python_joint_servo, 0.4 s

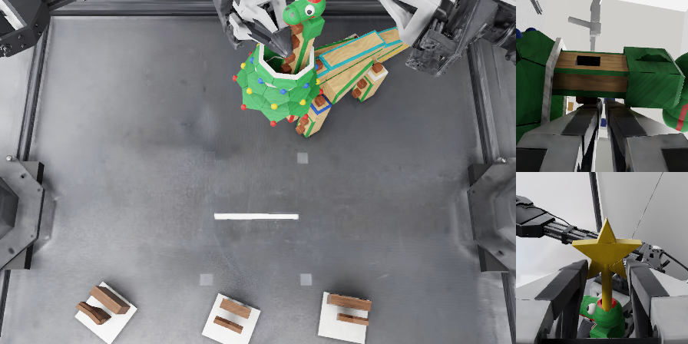R joints -29 -35 43 -15 -16 20, 175 -119 423, 41 91 11, 91 -40 -11, 26. L joints 41 34 -20 -87 97 5, 163 -36 293, -84 -55 -1, 8 -14 99, 2. Camera -156 -1 806, 29 0 -96, 0 -100 0
right.servo_j([-0.499, -0.605, 0.750, -0.254, -0.272, 0.347])
right.gripper.move(0.026)
left.servo_j([0.722, 0.602, -0.354, -1.518, 1.701, 0.095])
left.gripper.move(0.002)

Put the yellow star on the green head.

right.gripper.move(0.000)
left.servo_j([0.719, 0.603, -0.390, -1.537, 1.694, 0.085])
left.gripper.move(0.001)
